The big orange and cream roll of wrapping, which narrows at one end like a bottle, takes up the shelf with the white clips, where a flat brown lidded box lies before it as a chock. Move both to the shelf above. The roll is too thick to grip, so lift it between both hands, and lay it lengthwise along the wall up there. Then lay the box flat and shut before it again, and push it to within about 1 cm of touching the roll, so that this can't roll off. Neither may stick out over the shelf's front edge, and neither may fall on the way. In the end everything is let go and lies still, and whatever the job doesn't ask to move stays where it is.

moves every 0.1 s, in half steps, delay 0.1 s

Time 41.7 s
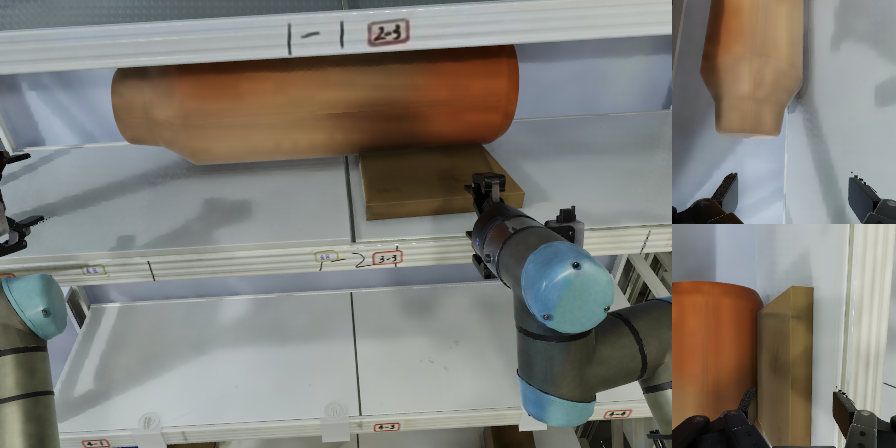C538 R544622411494537593503593463066 L384606417521531593504594467088

R511496475
R503500488
hold
hold
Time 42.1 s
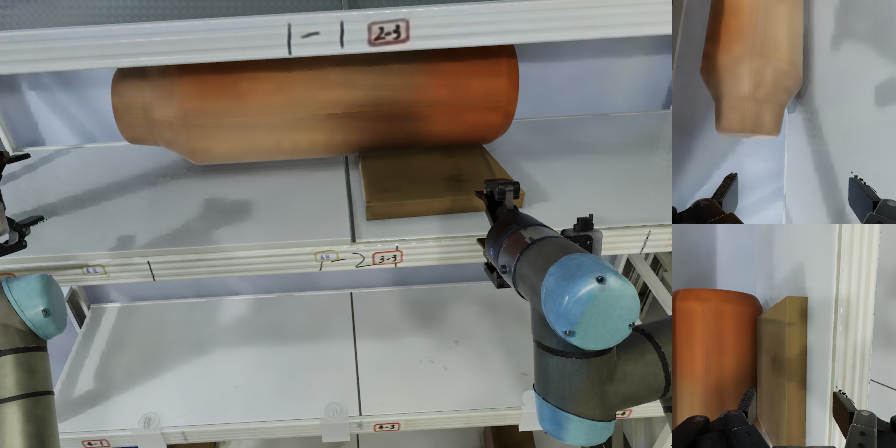C538 R546622408494538592503593463066 L384606417521531593504594467088

hold
hold
hold
hold
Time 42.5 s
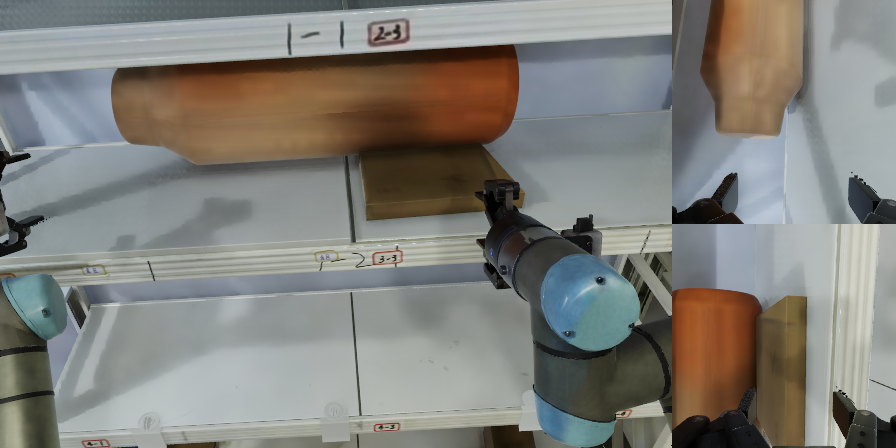C538 R546622408494538592503593463066 L384606417521531593504594467088

hold
hold
hold
hold
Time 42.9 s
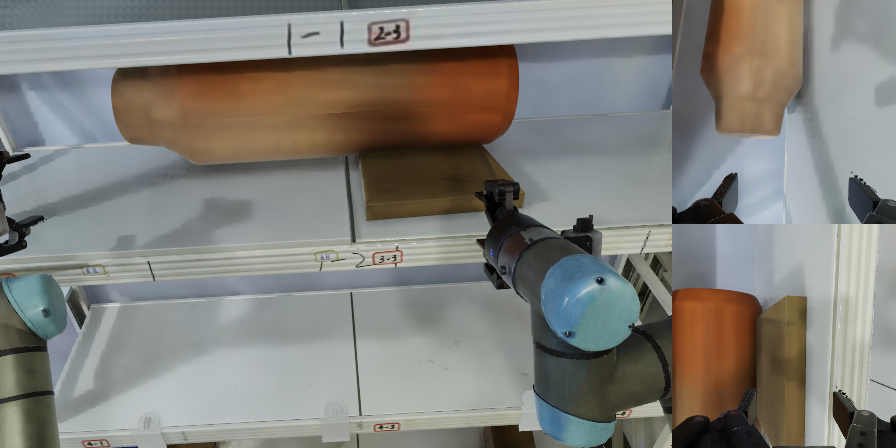C538 R546622408494538592503593463066 L384606417521531593504594467088

hold
hold
hold
hold
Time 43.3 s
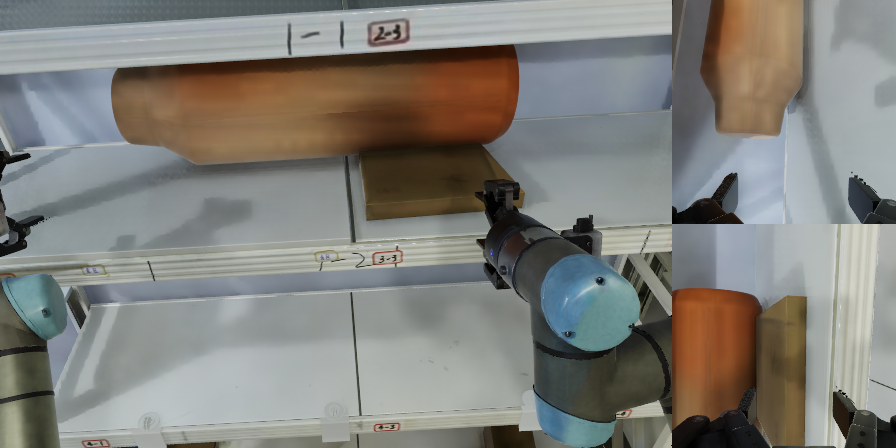C538 R546622408494538592503593463066 L384606417521531593504594467088

done
